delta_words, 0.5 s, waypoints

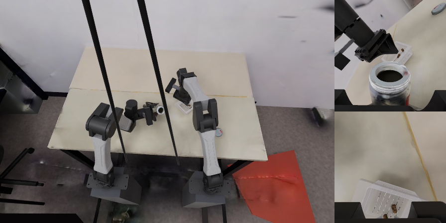R 138 947 591, -4 99 12, 46 -9 88, 20. L -48 930 552, 89 22 41, 15 69 -71, 44. Camera 996, 1 87 49, 100 -1 0

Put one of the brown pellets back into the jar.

R right 8 down 8 away 8 tipaway 2 tipright 2 open 1 L down 1 ccw 1 close 44
